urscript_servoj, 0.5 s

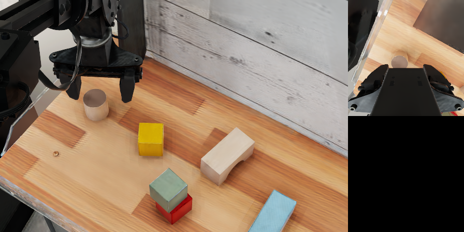R joints 22 21 14 3 56 -8, 319 124 58, 1 1 -100, 46 -89 0, 54. Camera 16 -159 609, 47 28 -83, 52 -86 0
servoj([0.3829, 0.3646, 0.2389, 0.0495, 0.9789, -0.1459])
rq_move(11)

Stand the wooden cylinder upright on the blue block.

servoj([0.4187, 0.4005, 0.2226, 0.0409, 0.9607, -0.1167])
rq_move(8)
